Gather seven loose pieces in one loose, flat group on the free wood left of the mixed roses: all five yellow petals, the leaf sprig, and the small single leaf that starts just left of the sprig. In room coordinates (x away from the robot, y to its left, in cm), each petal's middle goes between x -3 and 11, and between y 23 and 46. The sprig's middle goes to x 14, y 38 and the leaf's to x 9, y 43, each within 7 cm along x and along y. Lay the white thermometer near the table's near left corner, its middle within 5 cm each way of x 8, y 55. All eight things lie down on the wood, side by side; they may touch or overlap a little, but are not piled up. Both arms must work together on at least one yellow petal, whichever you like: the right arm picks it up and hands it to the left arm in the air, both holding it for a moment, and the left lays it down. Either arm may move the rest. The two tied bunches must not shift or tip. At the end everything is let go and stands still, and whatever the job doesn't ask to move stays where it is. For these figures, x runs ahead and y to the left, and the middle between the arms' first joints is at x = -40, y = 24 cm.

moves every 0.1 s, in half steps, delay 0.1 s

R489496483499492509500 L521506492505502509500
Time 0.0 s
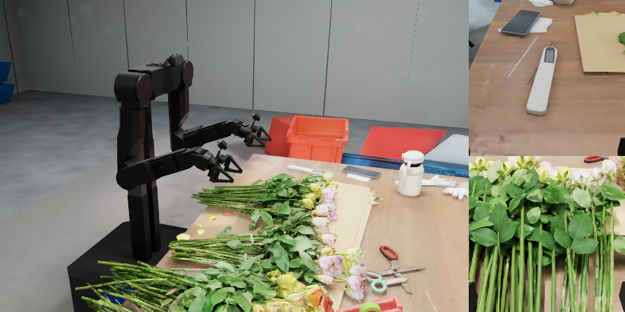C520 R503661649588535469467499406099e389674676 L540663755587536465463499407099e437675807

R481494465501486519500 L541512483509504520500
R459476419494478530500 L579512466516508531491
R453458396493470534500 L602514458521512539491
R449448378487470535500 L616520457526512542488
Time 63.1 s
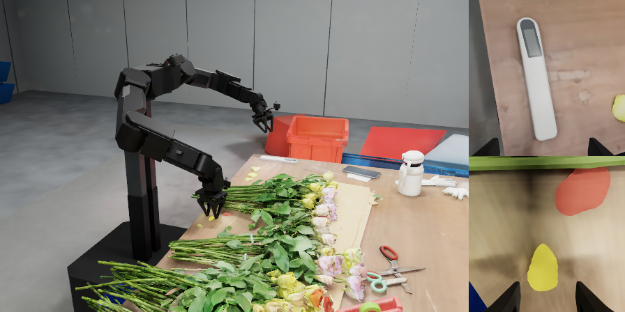C520 R479690621502600500581499442038e419596608 L543658782536585462450483415059e484602863

R498520511
R500518511
R499518509
R499514509
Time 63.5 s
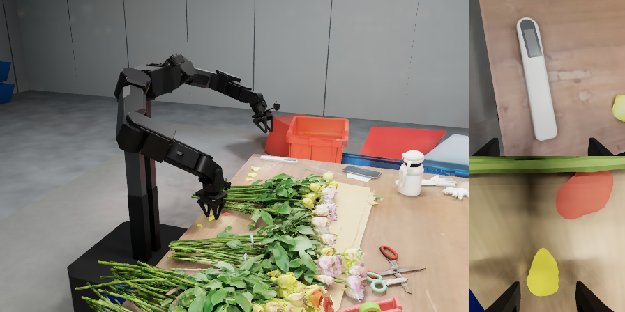C520 R479691621501600500581499442038e419597608 L543658782536585462450483415059e484602863

R499506503
hold
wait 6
R500504500500500500495
R500508500500500500495
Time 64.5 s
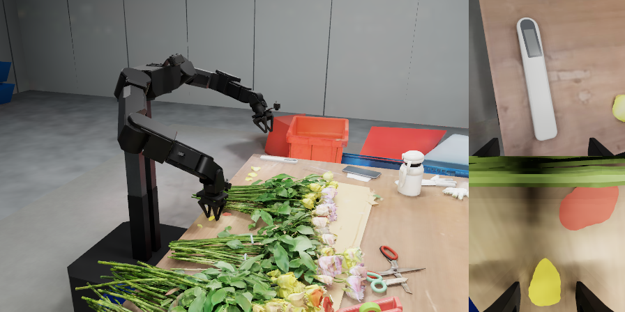C520 R479692622501600500582499442038e420598608 L543658782536585462450483415059e484602863

R498508501501500502495
R499506503501500502495
R498504501500502500495
R500504500500502500495
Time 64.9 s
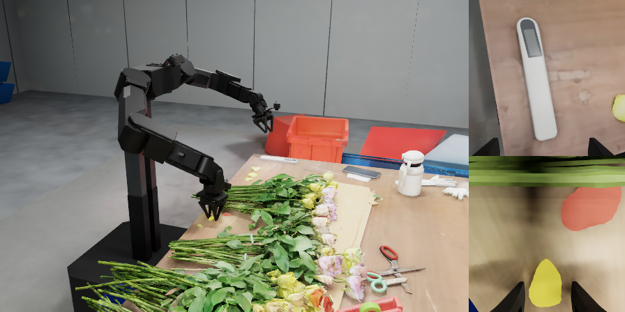C520 R479692622500600500582500443031e421598608 L543658782536585462450483415059e484602863

R500504500500502500495
R500504500500502500495
R500504500500502500495
R500504500500502500495
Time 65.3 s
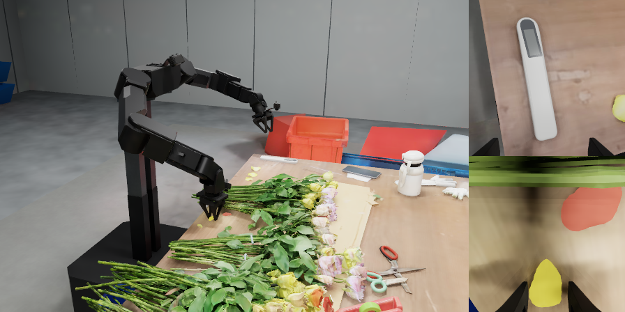C520 R479692622500600500582500443026e421598608 L543658782536585462450483415059e484602863

R500498500500502500495
R498492501500502500495
R501480502502502499495
R499468503502500499495
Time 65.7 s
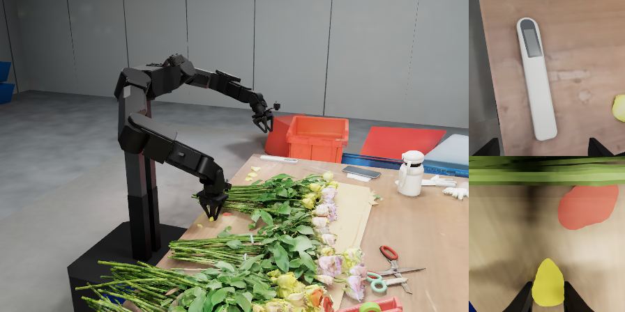C520 R479692622501600500582499442021e421598608 L543658782536585462450483415059e484602863

R502442499501500497495
R503418503503500497495
R499438496501502497508
R496470495
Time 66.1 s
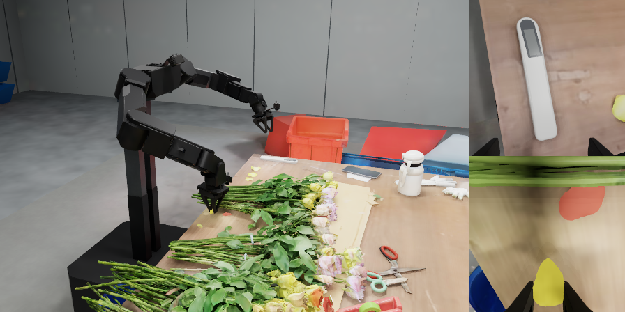C520 R480684622499600500582501442020e420594608 L543658782536585462450483415059e484602863

R494490502
R493492505
R493492505
R494494500
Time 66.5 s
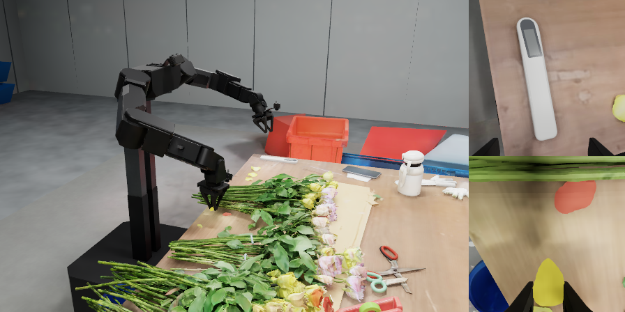C520 R480682623499600500582501442020e419593607 L543658782536585462450483415059e484602863

R494494496
R499496498
hold
hold
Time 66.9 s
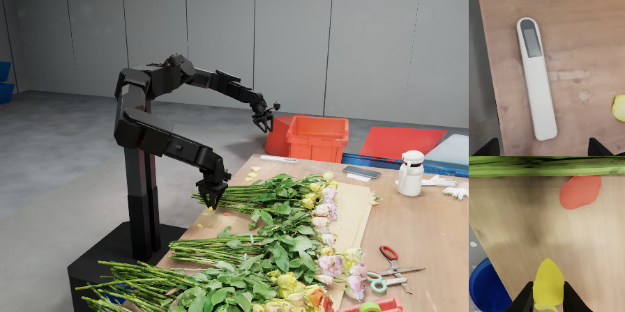C520 R479682622499600500581501442020e418592607 L543658782536585462450483415059e484602863

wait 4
R507482519501502497500
R515466539
R535446577504502494500
R549436603506506493500
R563446624505502492500
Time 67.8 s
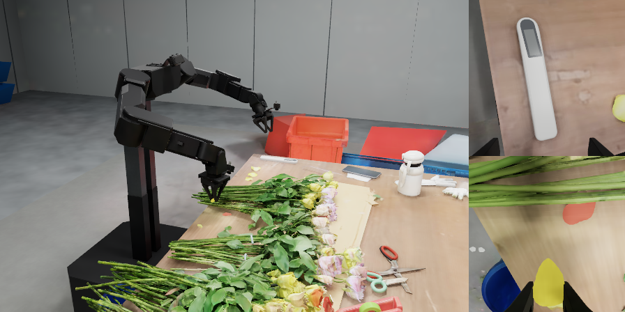C520 R482675630500600501577501436020e419591607 L543658782536585462450483415059e484602863

R574460643507498491500
R574480650508496493500
R573490641506498493500
R573496639507502495500
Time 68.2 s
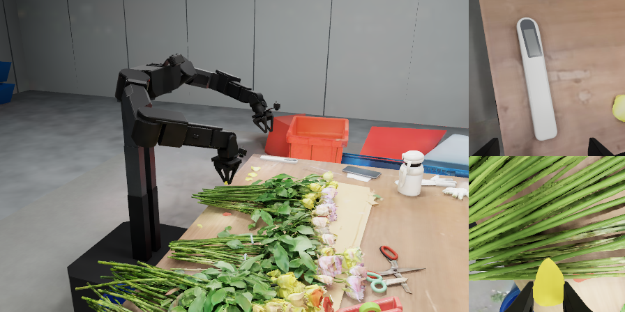C520 R495668653504600503573499432020e431593611 L543658782536585462450483415059e484602863

R572500642509502495500
R569506641509502495500
R566514638508504497500
R566528633508504497500
